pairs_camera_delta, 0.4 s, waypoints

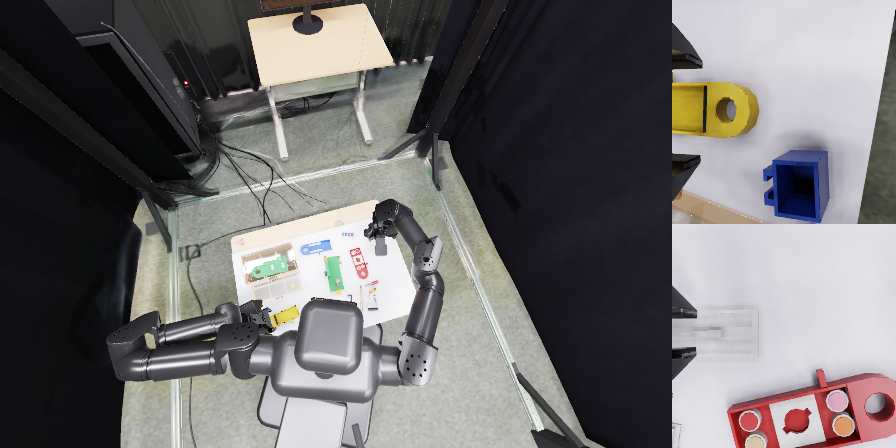R 182 71 1297, -2 38 92, -100 5 -4, 20. L -277 413 1143, 21 28 94, -40 -85 34, 67. Camera 1294, 2 -38 -92

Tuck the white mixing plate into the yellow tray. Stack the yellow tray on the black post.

R: position x=+0 y=+18 z=+26 rotation rx=-0.2 ry=-0.1 rz=+0.0 grip=-1 | L: position x=-6 y=+16 z=+28 rotation rx=-0.4 ry=+0.0 rz=-0.1 grip=-1
